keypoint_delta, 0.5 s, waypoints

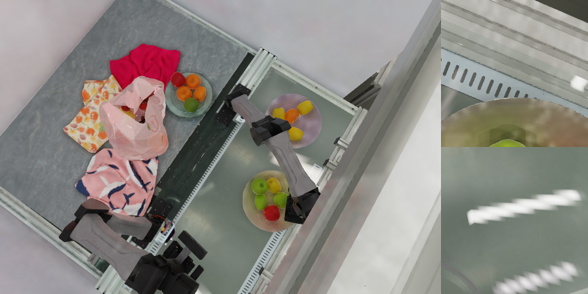R -143 852 -259, 18 97 -19, 75 -26 -61, 74. L 257 968 -31, 25 97 -3, -18 2 -98, 74. Camera 1053, 0 98 19, 100 0 0

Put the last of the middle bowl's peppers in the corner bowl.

R500500500500500500500500500 L460435532495493487515500473
